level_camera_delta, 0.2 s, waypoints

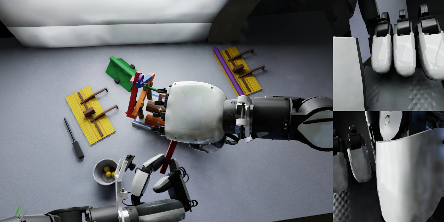R 31 504 163, -24 96 -13, 93 19 -31, 23, tips 22 98 80, 27 52 85, 23 74 8, 40 72 -2, 58 70 -13. L 1 594 141, 13 57 81, 96 14 -25, 10, tips 34 -89 67, 36 -57 74, 15 -76 6, 30 -74 -6, 46 -72 -18. Camera 744, 0 92 40, 100 0 0

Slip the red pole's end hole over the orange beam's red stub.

R500500500500500500507t500500500i500500500 L502494500506507504490t500500500m500500500
